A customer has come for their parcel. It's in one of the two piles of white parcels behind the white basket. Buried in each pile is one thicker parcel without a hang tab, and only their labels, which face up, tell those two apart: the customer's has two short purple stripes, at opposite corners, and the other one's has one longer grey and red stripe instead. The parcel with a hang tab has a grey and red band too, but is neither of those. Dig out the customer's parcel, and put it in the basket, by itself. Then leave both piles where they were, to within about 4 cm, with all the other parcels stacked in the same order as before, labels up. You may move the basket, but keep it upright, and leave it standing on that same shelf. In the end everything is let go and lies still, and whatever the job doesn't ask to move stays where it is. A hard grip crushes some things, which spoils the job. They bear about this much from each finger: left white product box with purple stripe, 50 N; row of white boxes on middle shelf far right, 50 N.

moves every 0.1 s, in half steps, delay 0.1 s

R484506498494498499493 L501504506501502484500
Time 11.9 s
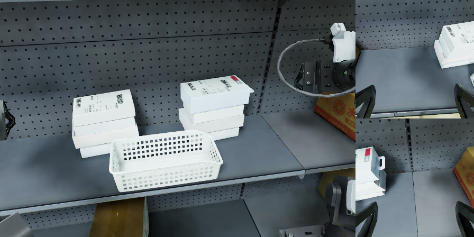C535 R586571394492555583600502508098 L410572353489556582599501513098

R469512493488496498493 L502508512499504467500
R445520489484496498488 L504512523499506453500
R435520486482498497492 L511506530502510448500
R431518485484502498488 L516496537508512449500
R435518486484508498492 L516490539512510451500
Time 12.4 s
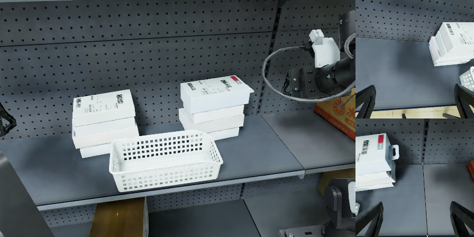C535 R573577392486564576598500518081 L409578357505561579596476513098

R457510491488512498500 L513486532512508461500
R459508491490514498492 L509484534514506466495
R453506493492514499492 L508486538514506466495
R449504492494510499500 L508486538513506468500
R444504493494510501492 L508492542512508463500
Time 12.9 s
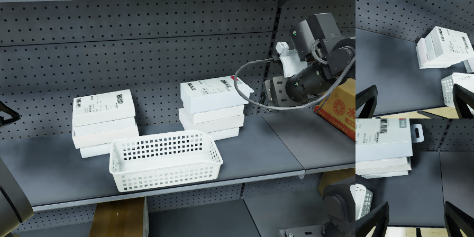C535 R558584388486573567598499521070 L409580362520558579587452513094

R444508495494512501492 L509496544512508461500
R450504496496512501500 L510496540512508465500
R446508496494510501492 L511498544512508461500
R442510495492510501492 L513502547511508455500
R454502499496508501500 L512498538512508463500
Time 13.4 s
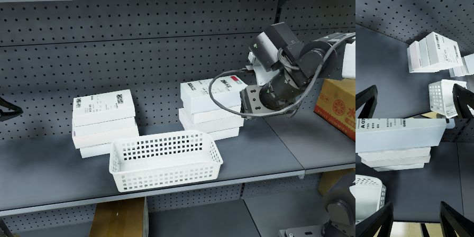C535 R546589385488579560598498521055 L409584369535551578573433511094

R456506497494508501494 L512504540510508459500
R458508497494510501494 L513504545511508455500
R448514496494508501500 L516510553510508447495
R444520495496508501500 L516514555509508443495
R450522496498508502500 L519514562511508443500
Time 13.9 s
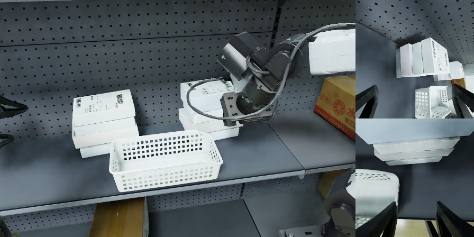C535 R536595383490584554598498522050 L410590378549540577551415512090

R449516500500508502500 L520514564513508445500
R461502506503508505500 L520504550512508459500
R466496509505508505500 L517496545514506466500
R472494510505508505500 L514488543515506472500
R474496510505506505500 L516496537513506472500
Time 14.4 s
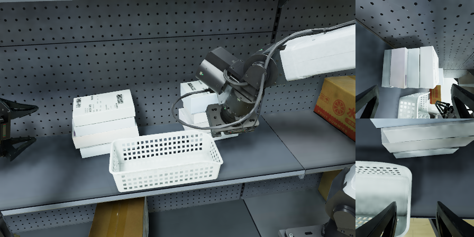C535 R529600381492586551598498520050 L413596388558525577527404511090

R476496508504504503500 L515496531510508475500
R481494507504504503500 L512488524513506482500
R481492507504504503495 L511484520513508484500
R483492507504504503495 L514486514511508483500
R483492507 L514490512509508481500
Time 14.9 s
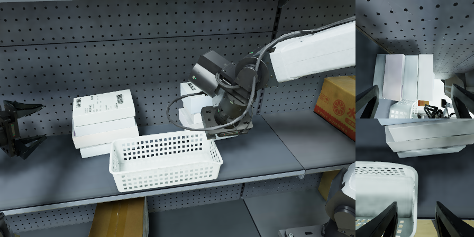C535 R527601381492586550598498519046 L414599393561516578513401510090

R483492507 L515492510509508481500
R481494507504502503500 L517492511509508481500
R483492507 L515486508510508485500
R487490508 L514480502511508492500
R489488506 L511478498511508498500
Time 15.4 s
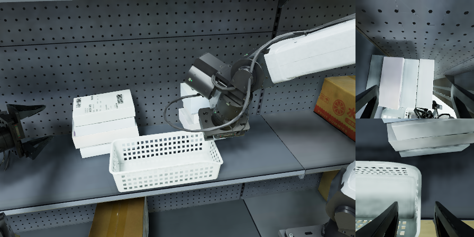C535 R526602381492587549598498519046 L415601396562508578500400510090

R489488506 L511482496510508502500
R489488506 L511490494506508501500
R489488506 L511494494504506501500
R491490507 L509498493502506500500
R497494506 L507500495
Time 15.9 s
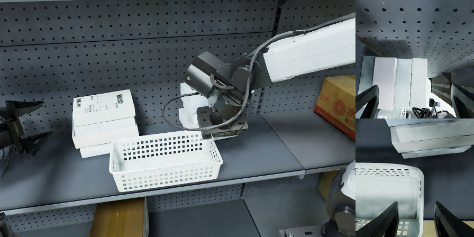C535 R524601382491586550598499519046 L416598396564505576501400506090

L505502497
hold
hold
hold
hold
